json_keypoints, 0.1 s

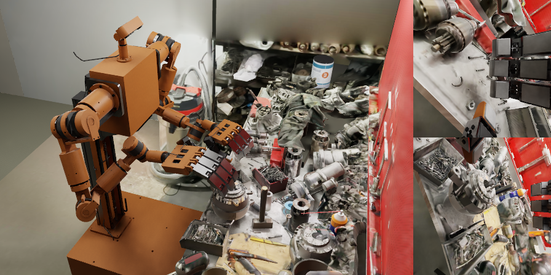R 488 -244 221, 34 36 -87, -49 86 16, 114, tips -130 -32 146, -226 -161 109, -204 -195 105, -176 -220 91. L 487 98 45, 33 14 -93, 92 17 35, 22, tips -133 67 122, -119 91 119, -95 117 119, -72 142 108. Camera 915 -1471 1281, -28 78 -56, 94 34 0
{"right": {"points": [446.8, -287.4, 325.0, 520.7, -301.4, 209.9, 454.9, -186.8, 231.8], "thumb": [-129.7, -32.2, 146.1], "index": [-225.7, -161.3, 109.0], "middle": [-204.4, -194.7, 104.7], "ring": [-176.4, -220.2, 91.2]}, "left": {"points": [447.7, 81.1, 157.7, 506.3, 101.5, 52.8, 467.5, 94.3, 38.2], "thumb": [-133.4, 66.9, 122.0], "index": [-118.8, 91.1, 118.7], "middle": [-95.1, 117.2, 119.3], "ring": [-71.8, 141.6, 108.4]}}

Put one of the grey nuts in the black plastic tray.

{"right": {"points": [424.5, -334.1, 317.3, 506.7, -357.9, 209.7, 448.5, -237.8, 222.2], "thumb": [-129.7, -32.9, 145.8], "index": [-225.1, -161.0, 109.5], "middle": [-203.9, -194.3, 105.1], "ring": [-176.2, -220.0, 91.0]}, "left": {"points": [448.1, 78.3, 155.2, 506.6, 98.9, 50.5, 468.6, 91.4, 35.9], "thumb": [-133.3, 67.1, 121.9], "index": [-118.1, 90.4, 118.1], "middle": [-95.0, 117.1, 119.3], "ring": [-71.7, 141.4, 108.4]}}
